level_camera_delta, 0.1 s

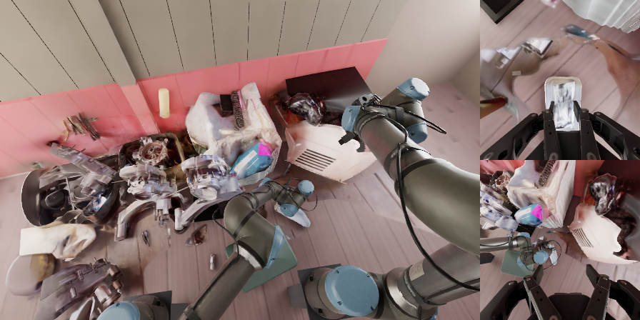R 442 755 573, -24 96 16, 80 10 59, 88. L 284 1315 491, -13 99 8, 54 0 84, 42. Camera 1387, 0 85 53, 100 0 0

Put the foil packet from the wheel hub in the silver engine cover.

R500500500500500500500 L501507500500499500460
